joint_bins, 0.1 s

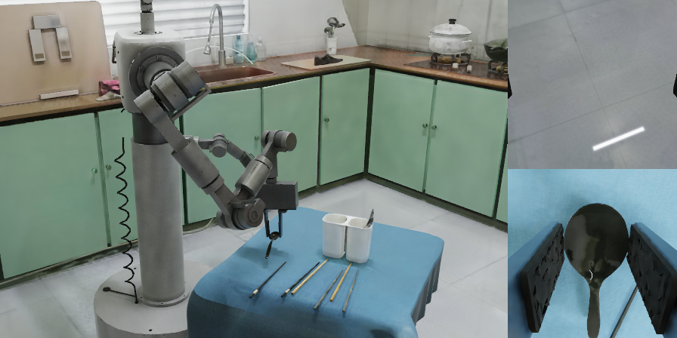R joints 125 -82 -119 -98 18 126 -26, 341 -254 64, 3 -12 -99, 84 -53 9, 35. L joints -81 -89 104 -96 19 41 -21, 565 427 -18, 75 2 -66, -1 -100 -4, 94. Torso joints 86. Base. Camera -251 -1910 930, 28 90 -34, 95 -30 0

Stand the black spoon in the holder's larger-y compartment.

127 130 134 120 126 127 135 0 128 128 128 128 128 128 128 254 128 128 128 128
